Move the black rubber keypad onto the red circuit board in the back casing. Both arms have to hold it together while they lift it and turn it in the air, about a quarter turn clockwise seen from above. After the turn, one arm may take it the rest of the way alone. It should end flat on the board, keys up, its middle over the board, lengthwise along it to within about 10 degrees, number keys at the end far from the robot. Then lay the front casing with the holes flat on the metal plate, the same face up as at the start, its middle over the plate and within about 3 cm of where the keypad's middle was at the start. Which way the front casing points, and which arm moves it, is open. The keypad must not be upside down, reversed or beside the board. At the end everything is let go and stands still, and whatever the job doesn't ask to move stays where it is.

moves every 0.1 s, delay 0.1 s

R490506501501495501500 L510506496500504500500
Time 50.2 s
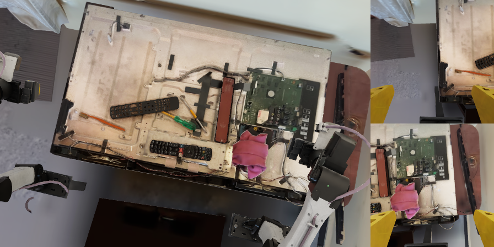C580 R594791286512588546596501472094 L378792330510589544598498480094

R481512502502490501500 L521511492499509501500
R462519503505481502500 L540520484499517502500
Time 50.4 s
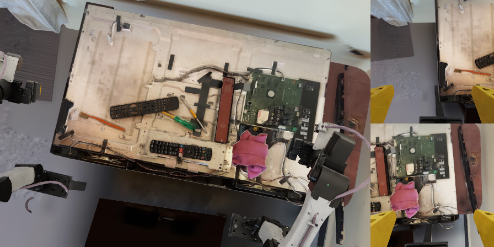C580 R593794286511589545596501473094 L379794330511590542597498478094

R445521504509473503500 L552524478501523502500
R432526503510466505500 L562530471501527503500
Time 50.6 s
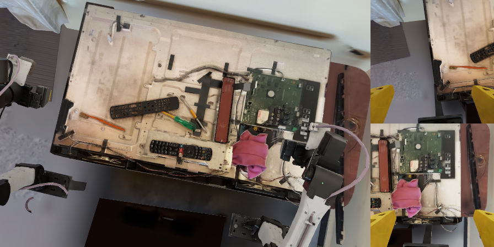C580 R587799287506588546598502483094 L387799327516591539594498466094

R427530504510463506500 L566533470500528504500
R424533504509461507495 L567536469500529504495
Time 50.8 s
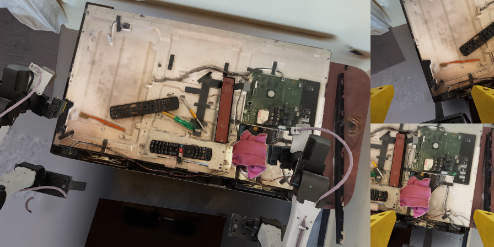C580 R577805287496586551600504501094 L399805322522591535586499449094

R423534503509460508495 L566537471500528504495
R422534502509460508492 L566538470499528504492
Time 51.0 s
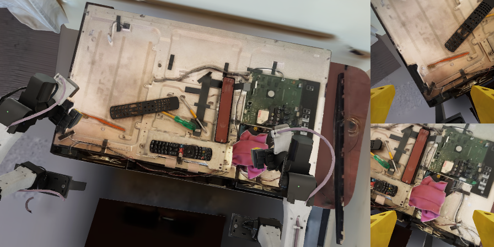C580 R564812289482584552597507522091 L411811316526592530575500434091

R422533500509460508495 L567539471498528504495
R423533499509460508493 L567543471497529505493
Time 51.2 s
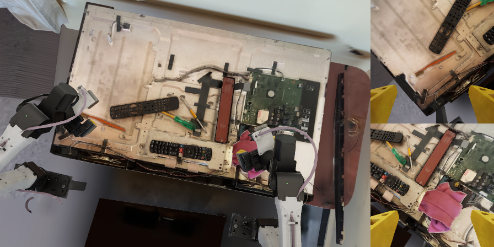C580 R552819290469581550590508543086 L423818311530592525562501421086

R424535498508460508495 L567543471498530505495
R425540498506460507492 L568543470498532505492
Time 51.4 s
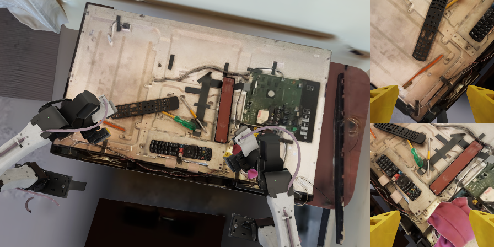C580 R539825291456577547579508561082 L434825307531593518548501412082

R426542496505460507494 L568544469498534505494
R432539495505462507492 L565540471498532504492
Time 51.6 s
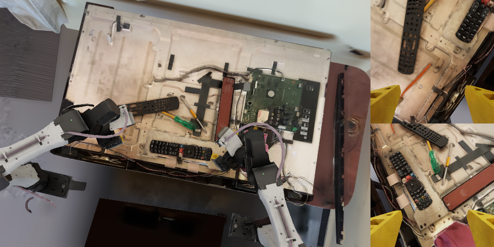C580 R527832292445574539564507576077 L445834302529595512533501405077

R438536494505464506494 L564531475499531500495
R449530493505469506492 L555523480499527498492
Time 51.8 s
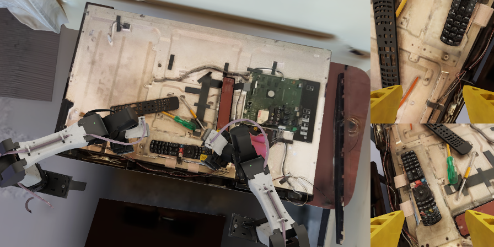C580 R516840292437572529548507587072 L454843297526596505517500401072

R458525494505473506495 L547520483499524498494
R469514496505479506500 L535514487499519497500
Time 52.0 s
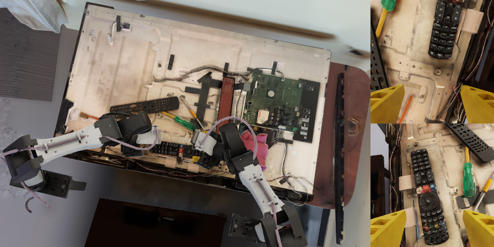C580 R509847291432571520534507594067 L461848295526597501504500400067

R476507498504483506500 L527509490499515497500
R482496502505489506500 L518500493499510496500
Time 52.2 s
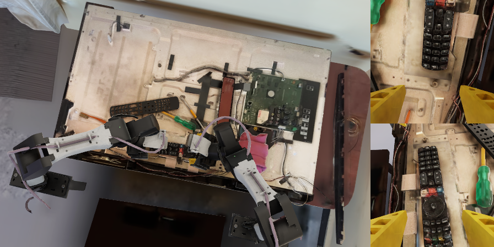C580 R505852289430570513525507596066 L465852293525597498495499400065

R485489505505493506500 L515495496500506496500
R487485507505495505500 L512493497500504496500
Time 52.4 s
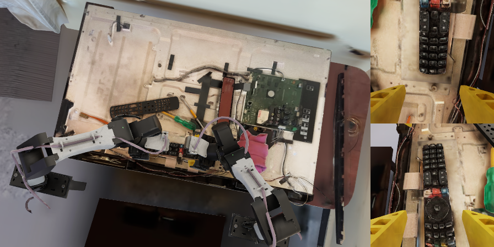C580 R504854288429570510521507597066 L466853293524597496492498400065

R489485506504496505500 L512493497500504496500
R489486507503497505500 L511494497500503496500
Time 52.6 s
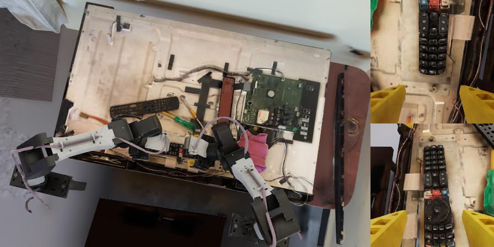C580 R504854288429570510520506598066 L467853293525597496491499400065

R490486507503497505500 L511494497500503496500
R491489505502498504500 L508495497499502497500
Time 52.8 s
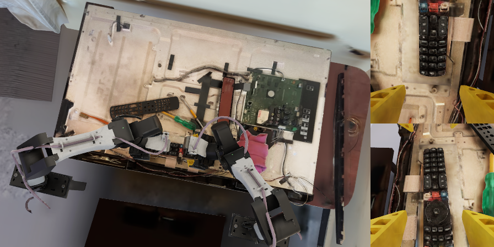C580 R503852289428569510519506598066 L468852292526596496490499401065

R495494502502498502500 L505497499
R497497501 L503499499
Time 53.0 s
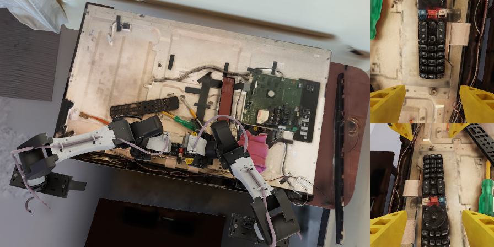C580 R502851290426567510518505598066 L469852292528596496489499401065

R499499501
hold
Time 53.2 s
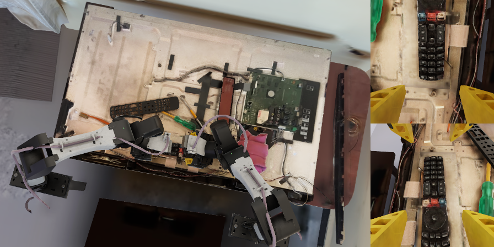C580 R501850290426566510517504598066 L469851292528596495488499401065

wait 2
R499508501 L502508501
R498515501 L504515501
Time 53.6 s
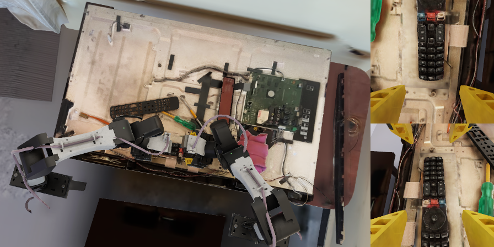C580 R501850290426566510517504598066 L470852292529596495488499401065

R497526498 L504525500
R498534495497500499500 L502532498
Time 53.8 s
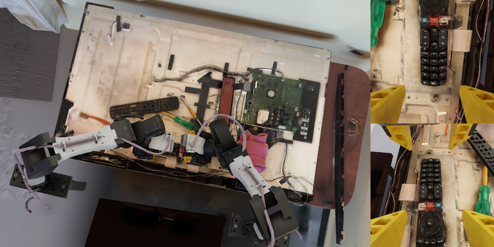C580 R499851292425565512516501599066 L472853293531595496488500401065

R502537490495500498500 L496533496499500504500
R506537487493501497500 L490532496499500505500
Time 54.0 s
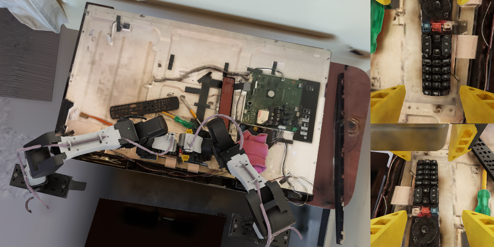C580 R498855293424564513516499599066 L474857293532595496488500401065

R507528487494501497500 L489526497499500505500
R507523488495501498500 L490521497499499504500
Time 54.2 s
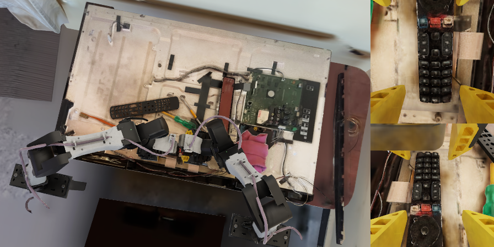C580 R498859293424564512516500599066 L474861293531595496487500401065

R506517488495501498500 L490516497499499504500
R507515488495501498500 L489512497499499504500
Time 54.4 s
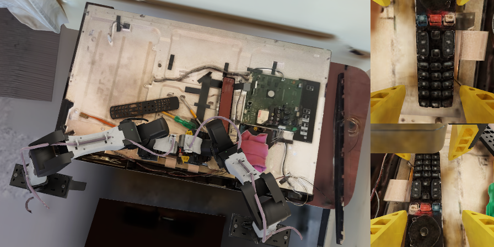C580 R498861293424564512516500599066 L474863293531595496487500401065

R506512488495501498500 L489510497499499503500
R506511488495501498500 L490509497499499503500
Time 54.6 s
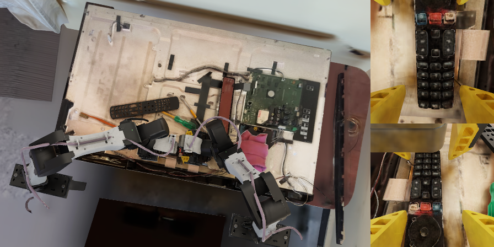C580 R498861293424564512516501599066 L474864293530595496487500401065

R506511488495501498500 L489509497499499503500
R506511488495501498500 L490508498499499503500
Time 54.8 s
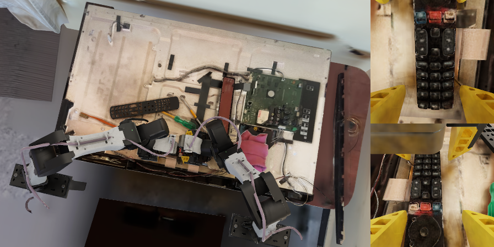C580 R498862293424565511516501599066 L474864293530595496487499401065

R505509491496501498500 L493505498
R503505495498501499500 L496502500
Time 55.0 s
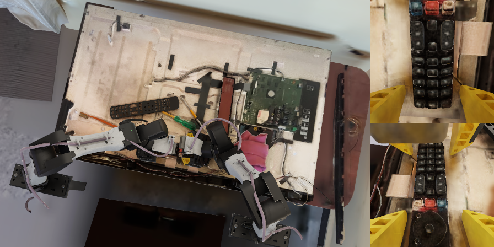C580 R499863291425565510516503599066 L472865292529596495487499401065

R502503497 L498501500
R501502499
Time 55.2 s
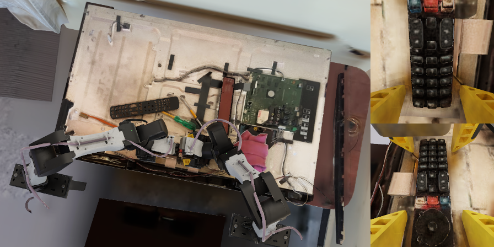C580 R499864290425566509516504599066 L472866292528596495487498401065

hold
hold
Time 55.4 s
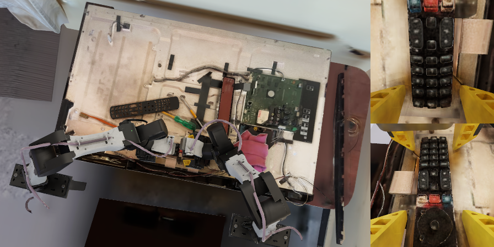C580 R500864290426566509516504599066 L472866292528596495487498401065

hold
R501500501500500500471 L498500500500500501477
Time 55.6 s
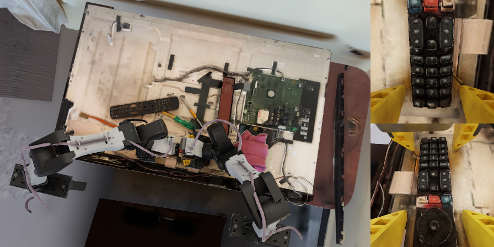C580 R499864290425566509516504599066 L472866292528596495487498401065

R501499501500500500471 L498500500500500501477
R500499501500500500487 L499500500500500500489
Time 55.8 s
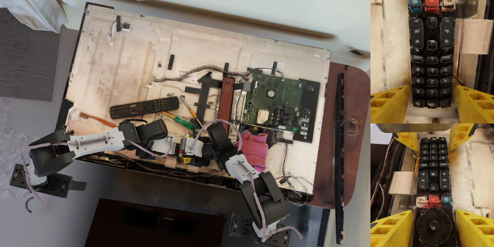C580 R499864290425566509516504599049 L472866292528596495488499401051

R501500500500500500491 L499500500500500500495
R501495500500500500491 L499495500500500500495
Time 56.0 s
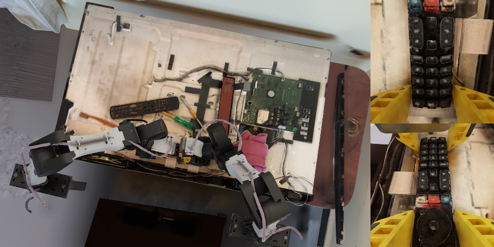C580 R499864290425566510516504599047 L472866292528596495488499401048

R501491500500500500491 L499491500500500500495
R500480498500503500490 L500480501500503500505
R500468498501505500490 L502468501501505500500
R498465491503518501490 L504463505502518500500
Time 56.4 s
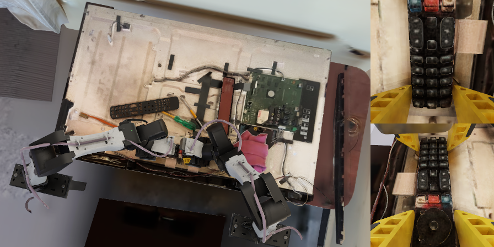C580 R499863288425566508517507598047 L472864291527596492487496401048

R497468484505530501490 L506464510504529499500
R495477479504538500490 L509473510504538498500
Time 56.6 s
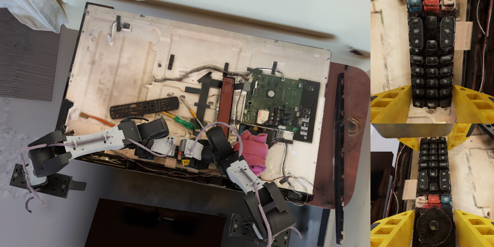C580 R498858286425565515525507597047 L471859290524597491478496402048

R494485480503542499490 L512481512502541497500
R492494483502544499490 L514491513501543497500
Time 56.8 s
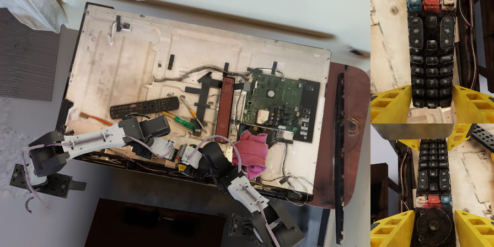C580 R496854281429564529543506590047 L470854291519597488460496408048

R491497485503545499490 L515494513501544496500
R489497489505545499490 L516492513501544494500
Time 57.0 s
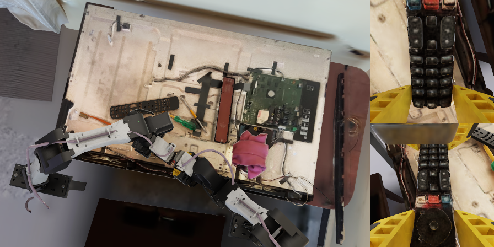C580 R493854277437565543561507579047 L470854292512598484441494419048

R487496491507545499490 L517490513500544493500
R483496496508545498490 L516490513500544493500
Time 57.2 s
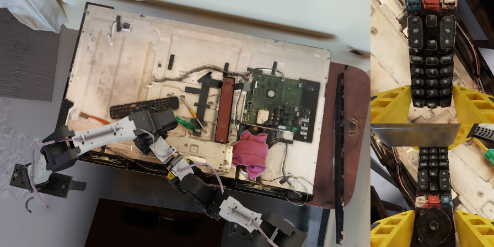C580 R490854274448565556578507563047 L471854294507598481425493434048

R480495500509544497490 L517490513500544493500
R481493503510541497490 L516490511500540493500
